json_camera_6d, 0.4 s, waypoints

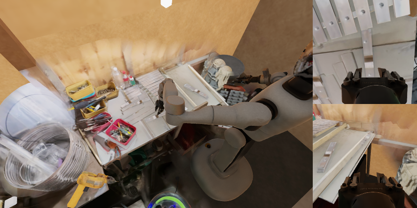R 720 -216 1289, -62 -11 78, 65 -62 43, 45. L 5 70 1188, -25 64 73, 35 76 -55, 45. Camera 1079, -1 -58 -81
{"right": {"position": [0.720, -0.216, 1.289], "rotation": [-0.439, -0.776, -0.453, 0.654, -0.622, 0.431], "gripper": 0.045}, "left": {"position": [0.005, 0.070, 1.188], "rotation": [0.902, -0.121, 0.414, 0.353, 0.759, -0.547], "gripper": 0.045}}

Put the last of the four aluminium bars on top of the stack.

{"right": {"position": [0.720, -0.217, 1.289], "rotation": [-0.439, -0.776, -0.452, 0.654, -0.622, 0.431], "gripper": 0.046}, "left": {"position": [0.000, 0.106, 1.236], "rotation": [0.898, -0.129, 0.421, 0.363, 0.756, -0.544], "gripper": 0.046}}
